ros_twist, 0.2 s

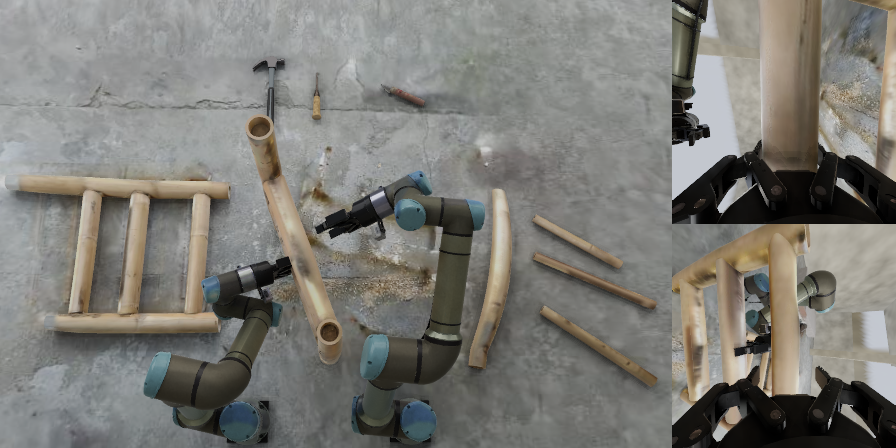R 500 18 561, -30 85 -44, -15 41 90, 88. L 477 77 340, 35 -92 -20, -5 20 -98, 77. Camera 2 3 2158, 31 -1 -95, 0 -100 1

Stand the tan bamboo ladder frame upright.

right_twist: {linear: {x: -0.038, y: 0.109, z: -0.059}, angular: {x: 0.00, y: 0.00, z: 0.00}}
right_gripper: {position: 0.088}
left_twist: {linear: {x: 0.000, y: 0.000, z: 0.000}, angular: {x: 0.00, y: 0.00, z: 0.00}}
left_gripper: {position: 0.036}
